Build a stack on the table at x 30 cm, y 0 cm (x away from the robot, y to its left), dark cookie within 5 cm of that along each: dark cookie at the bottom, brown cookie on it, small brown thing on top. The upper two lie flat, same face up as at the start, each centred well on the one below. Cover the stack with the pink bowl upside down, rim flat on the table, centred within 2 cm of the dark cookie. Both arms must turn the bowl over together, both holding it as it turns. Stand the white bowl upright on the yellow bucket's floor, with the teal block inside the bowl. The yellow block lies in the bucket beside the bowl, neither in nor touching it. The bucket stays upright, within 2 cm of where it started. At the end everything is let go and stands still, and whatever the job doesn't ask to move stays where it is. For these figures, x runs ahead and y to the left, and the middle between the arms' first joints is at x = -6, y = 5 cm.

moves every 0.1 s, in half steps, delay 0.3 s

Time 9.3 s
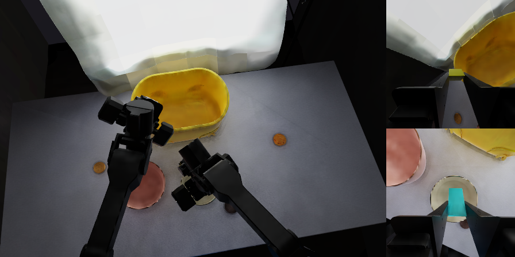C566 R509730307485597519579501562026 L463693351482553583581556483024

R498540501 L513538585512506499500
R500520503 L518554569508508504500
R498514501 L515560554505508506500
R500508500 L514562537498508511500
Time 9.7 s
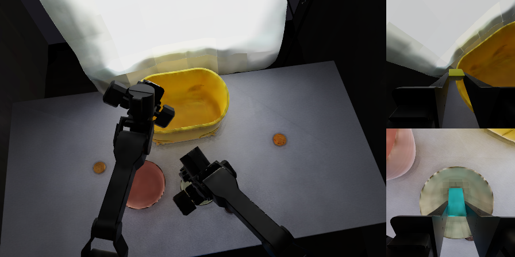C566 R509741306485597519579501562026 L464698367483548586582555486024

R500504500 L515562527494510512500
R501500502500500500519 L510558517492510513500
R501500502500500500519 L507556512492510513500
R500498503500500500510 L507554510491508514500
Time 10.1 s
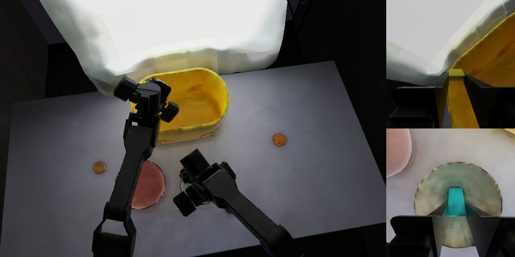C566 R509744306485597519579501562026 L467710377486545588578560482024

L506556508491508514500
R499478498 L505542506494506512500
R500458500 L504532505494506509500
R494434495512494506500 L504522505496504505500
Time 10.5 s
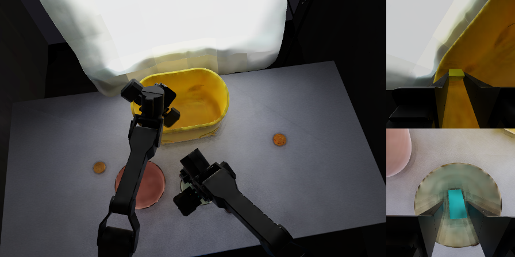C566 R509744306485597519579501562044 L469721379487549586571565473024

R487416489522490513500 L504514502498504504500
R472444479541480525495 L503506500
R461472471554474533495 L503504500
R460488470555476531494 L503500500499500498520
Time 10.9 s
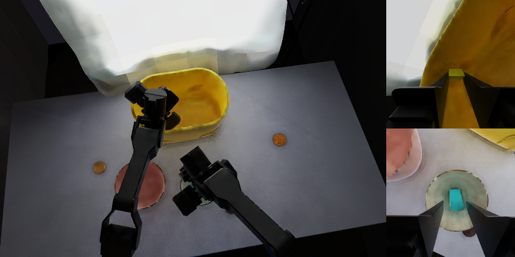C566 R508735306481596522577500564044 L469727380488551585566568469024

R468486474550480531500 L503500500499500498520
R480490483535486521500 L500500500500500500512
R486494488525490517500
R492494496512496509500 L496482498504496495500
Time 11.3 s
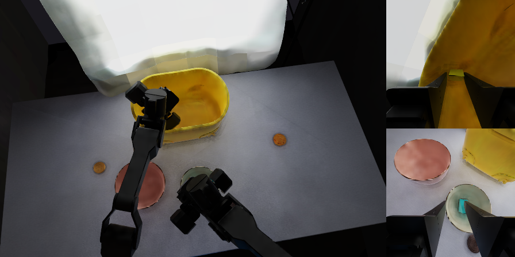C566 R501728300458577547566491574033 L469727380488551585565568468040

R496500498 L494458495506492488500
R500496503 L490428490513488481500
R500496503 L488412487517486475500
L482404469512484476500
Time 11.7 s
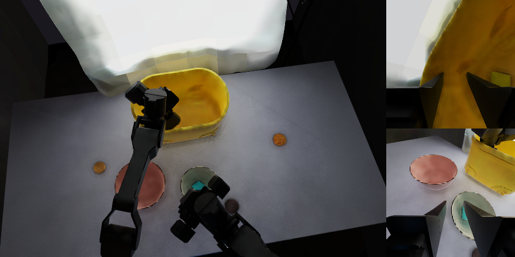C566 R498727298448565555563486577034 L469725379488551585567567469045

L480396453507484480500
L466418423493482483500
L458432402481482484500
L436482396469472471500
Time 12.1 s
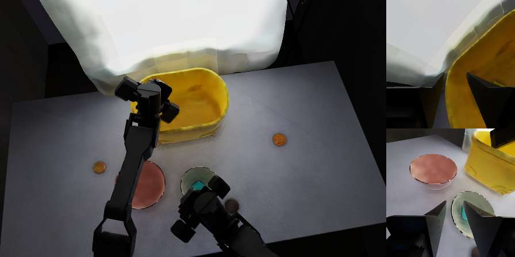C566 R498727298448565555563486577034 L467707375486545588579559483045

L424520400464464457500
L425556408462454451506
L434566417462452451506
L439574423464448454506
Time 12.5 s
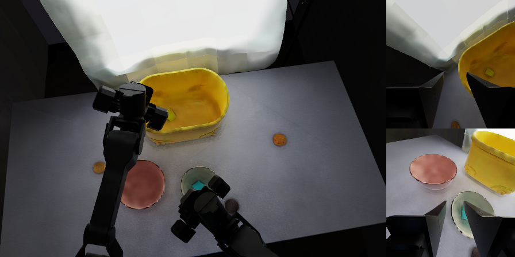C566 R498727298448565555563486577034 L456696357480560578590543490045

L438582426465444456500
L442602428467444462500
L442610428468446466500
L452606438474454475505
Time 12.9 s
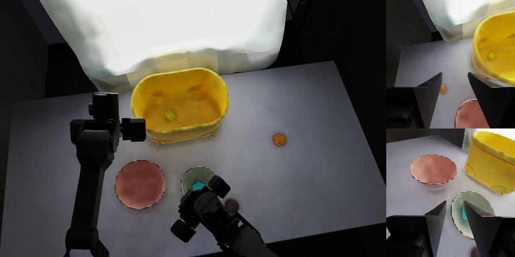C566 R498727298448565555563486577034 L442709340480584551598513518051

L459594448481460481505
L471576464487472489500
L481552477492482493500
L489524488496492495500
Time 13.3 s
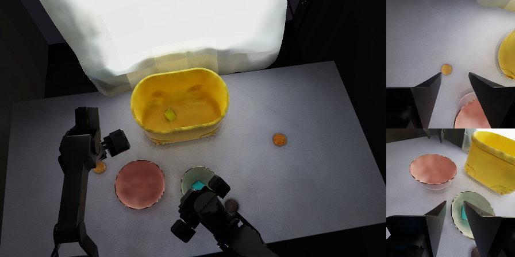C566 R498727298448565555563486577034 L432729326484595526586501550055

L499510496
hold
hold
hold
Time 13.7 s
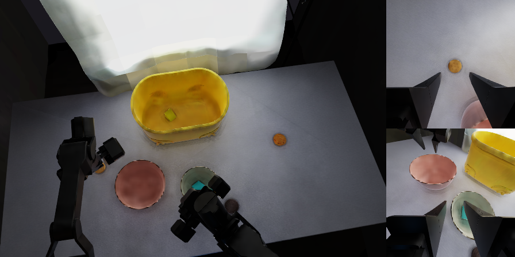C566 R498727298448565555563486577034 L428737321485597520580500560056

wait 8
R500514500
R499532498
R497542500
R497544500
R501534502
